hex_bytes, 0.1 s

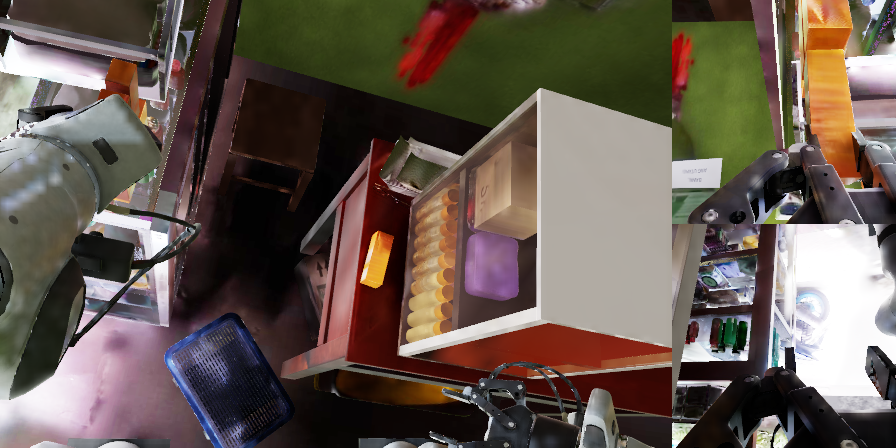R 355 716 -3, -71 64 30, -36 4 -93, 54. L -90 586 307, 10 71 70, -99 0 14, 24. Camera 1751, 26 91 32, 96 -27 0

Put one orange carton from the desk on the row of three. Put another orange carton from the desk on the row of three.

8008008008008008006388087FC80E800800800FF6
